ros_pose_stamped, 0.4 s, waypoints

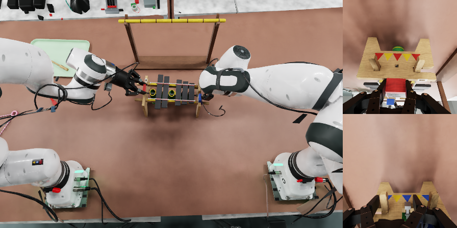R 383 -145 98, 4 27 -96, -100 9 -2, 72. L 388 152 149, -6 -70 -71, 100 -8 0, 41. Camera -90 16 1039, 36 1 -93, -3 -100 -2
right_pose: {position: {x: 0.3830, y: -0.1447, z: 0.0979}, orientation: {x: -0.668, y: 0.732, z: 0.085, w: 0.105}}
right_gripper: {position: 0.0719}
left_pose: {position: {x: 0.3876, y: 0.1519, z: 0.1489}, orientation: {x: 0.678, y: 0.629, z: -0.280, w: 0.257}}
left_gripper: {position: 0.0409}

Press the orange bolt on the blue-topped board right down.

right_pose: {position: {x: 0.3789, y: -0.1496, z: 0.1202}, orientation: {x: -0.665, y: 0.733, z: 0.093, w: 0.105}}
right_gripper: {position: 0.0720}
left_pose: {position: {x: 0.3877, y: 0.1520, z: 0.1491}, orientation: {x: 0.677, y: 0.629, z: -0.280, w: 0.258}}
left_gripper: {position: 0.0004}
